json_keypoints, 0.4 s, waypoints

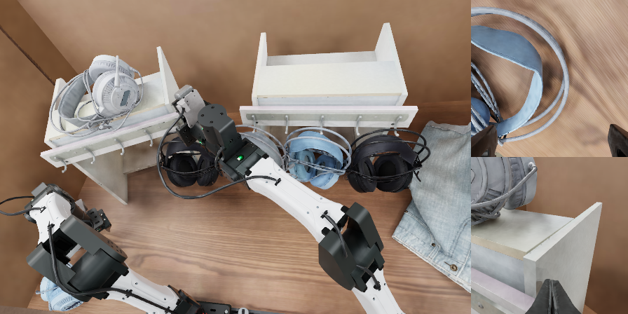R 434 259 394, 65 76 1, 76 -65 2, 0. L 175 574 120, -8 17 -98, 72 -67 -17, 77. Camera -9 -15 859, 53 20 -82, 11 -98 -17
{"right": {"points": [355.2, 168.1, 392.7, 426.1, 265.5, 393.8, 441.2, 252.4, 394.1]}, "left": {"points": [185.2, 554.5, 237.9, 210.4, 541.9, 111.5, 139.8, 606.9, 128.5]}}

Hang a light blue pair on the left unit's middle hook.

{"right": {"points": [360.3, 170.0, 372.5, 431.4, 266.8, 364.2, 446.5, 253.7, 364.4]}, "left": {"points": [180.4, 560.7, 212.5, 205.7, 548.0, 86.0, 134.7, 613.3, 103.1]}}
